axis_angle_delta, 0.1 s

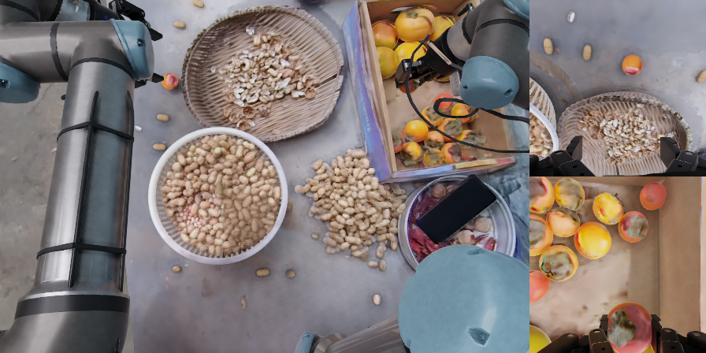R 627 -380 108, 0 14 -99, 0 99 14, 42. L 696 152 186, -5 -57 -82, 100 -7 -2, 82. Camera 354 39 884, 13 -9 -99, -13 -99 7

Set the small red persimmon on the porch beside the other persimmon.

right position: 0.5 4.1 8.7; rotation: 0.98 -0.07 -0.20 7.9; gripper: 0.2
left position: -1.2 -7.6 4.3; rotation: -0.94 0.02 -0.34 9.0; gripper: 8.2
